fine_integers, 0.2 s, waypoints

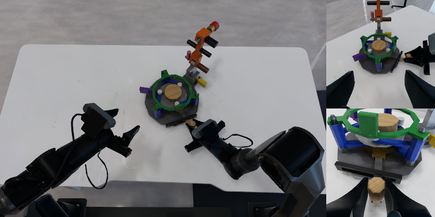R 295 -80 40, 71 53 -47, 59 -80 0, 20. L 230 116 235, 67 -52 -53, -62 -79 0, 69. Camera 2 1 852, 40 2 -92, 2 -100 -1
29485,-8042,3950,-23232,-7618,-13961,2001,23010,11643,23543,23681,-8155,13067,6932

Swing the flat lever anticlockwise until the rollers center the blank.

29873,-8646,3937,-23027,-8061,-13701,1742,23007,11644,23534,23694,-8175,13057,6957
